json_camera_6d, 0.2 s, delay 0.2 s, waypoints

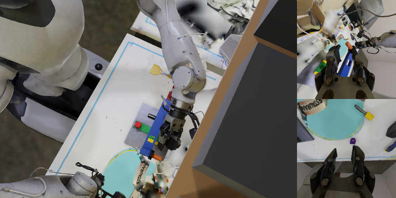R -193 330 1025, 8 23 97, -59 80 -14, 45. L 58 165 928, -32 93 17, -68 -10 -72, 34. Camera 1199, 0 -29 -96
{"right": {"position": [-0.193, 0.330, 1.025], "rotation": [0.805, 0.558, -0.199, -0.587, 0.798, -0.138], "gripper": 0.045}, "left": {"position": [0.058, 0.165, 0.928], "rotation": [0.659, 0.345, -0.668, -0.682, -0.100, -0.725], "gripper": 0.034}}

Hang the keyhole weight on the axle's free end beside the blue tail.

{"right": {"position": [-0.223, 0.344, 1.052], "rotation": [0.789, 0.585, -0.186, -0.612, 0.772, -0.171], "gripper": 0.046}, "left": {"position": [0.058, 0.166, 0.928], "rotation": [0.733, 0.349, -0.584, -0.604, -0.064, -0.795], "gripper": 0.034}}
